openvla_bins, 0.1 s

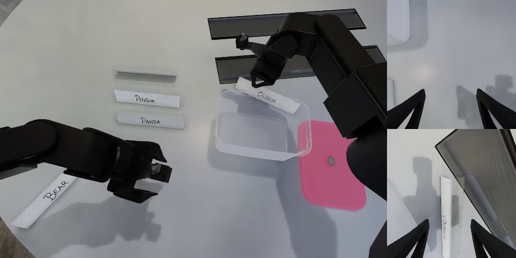R 194 -152 597, -11 32 94, 46 -82 34, 56. L -81 105 448, 51 39 76, -24 92 -31, 69. Camera 562, 2 -39 -92

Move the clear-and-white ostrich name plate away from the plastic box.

129 129 128 128 128 128 143 128 128 128 128 128 128 178
